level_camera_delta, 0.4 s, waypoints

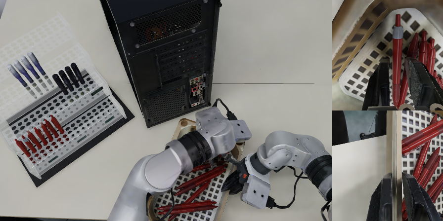R 88 792 190, -58 76 -30, -81 -49 33, 9. L 55 802 276, 5 100 -7, 32 -8 -94, 18. Camera 868, -6 89 45, 100 7 0

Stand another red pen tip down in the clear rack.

R500500500500500500491 L500511500500499500497
